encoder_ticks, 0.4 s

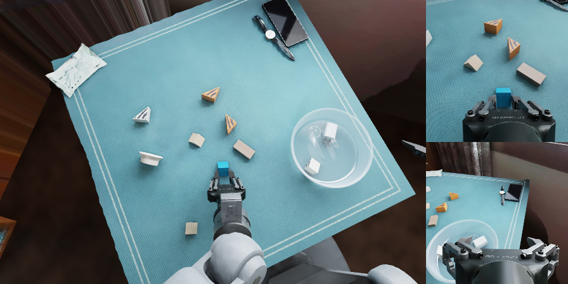R joints -121 74 70 136 21 -33 -38, 299 -325 184, 78 24 -58, 27 -96 -4, 102. L joints 29 -37 62 -117 -81 10 -51, 402 92 16, 61 -24 -76, -36 -93 0, 28. Camera 328 161 764, 21 -10 -97, -41 -91 1
675,2887,2848,3595,2282,1668,1618,102,2375,1632,2751,719,1128,2163,1467,28

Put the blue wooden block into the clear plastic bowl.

675,2887,2848,3595,2282,1668,1618,102,2334,1605,2731,648,1096,2229,1409,17
